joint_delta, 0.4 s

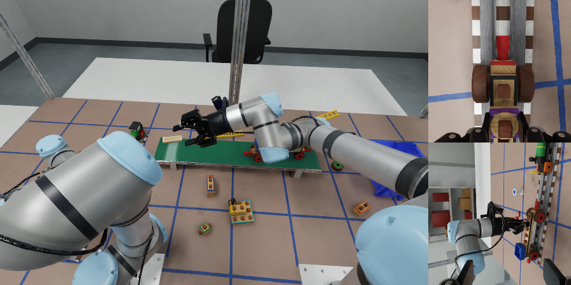R joints 114 -82 108 -151 -31 41, 383 190 374, -8 90 -43, 1 -43 -90, 73. L joints -34 -80 -137 -52 89 63, 303 571 85, -1 -1 -100, -13 -99 2, 31. Camera -110 57 897, 67 3 -74, 6 -100 1

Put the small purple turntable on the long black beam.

R500500500500500500499 L500495496509500500469
